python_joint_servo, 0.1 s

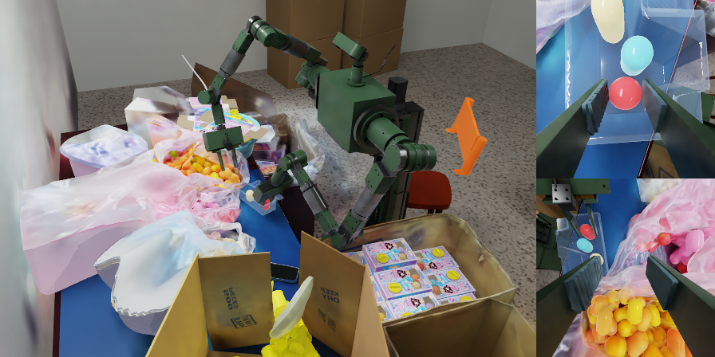R joints 33 112 -95 -92 70 -49 38, 432 -187 178, -3 49 -87, 98 18 6, 50. L joints -102 -105 158 -108 -9 99 -2, 314 -85 40, 10 -44 -89, -95 -31 4, 39. Camera 874 1471 1286, -28 -78 -56, -94 34 0
right.servo_j([0.573, 1.949, -1.665, -1.605, 1.213, -0.850, 0.661])
right.gripper.move(0.050)
left.servo_j([-1.778, -1.832, 2.763, -1.878, -0.150, 1.728, -0.040])
left.gripper.move(0.039)

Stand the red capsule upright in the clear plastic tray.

right.servo_j([0.523, 2.096, -1.689, -1.400, 0.952, -0.826, 0.926])
left.servo_j([-1.777, -1.833, 2.766, -1.873, -0.145, 1.728, -0.039])
left.gripper.move(0.047)
